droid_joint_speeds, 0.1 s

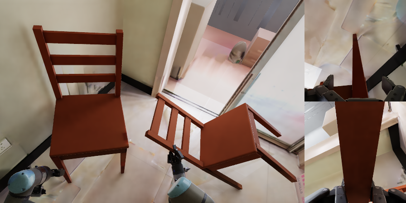R joints 50 -65 132 -268 -41 -48, 568 -340 346, 95 20 22, 11 46 -88, 37. L joints 72 -126 113 -105 -83 -16, 379 353 409, 47 -2 -88, 1 100 -2, 87. Camera -10 8 1447, 66 -15 -74, -5 -99 16

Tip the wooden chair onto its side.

[-0.06, -0.01, 0.00, -0.04, 0.11, 0.02, 1.00, 0.00, 0.00, 0.00, 0.00, 0.00, 0.00, 0.00]
